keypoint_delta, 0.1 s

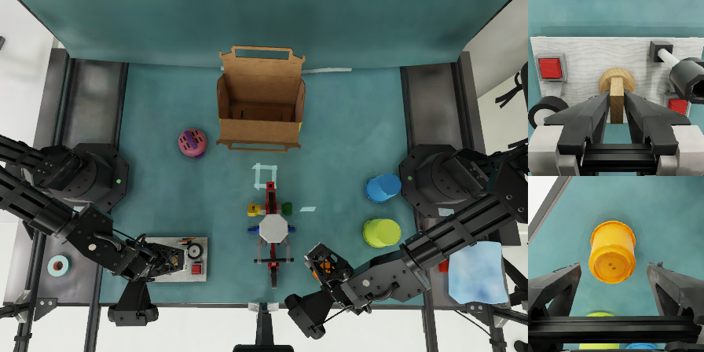R 153 700 -79, 1 100 1, -65 0 76, 65. L -242 714 -55, 1 99 -11, -100 1 -1, 12. Camera 784, 0 98 21, 100 0 0

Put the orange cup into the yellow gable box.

R500500500503500497497500503 L500483500510500501487501501
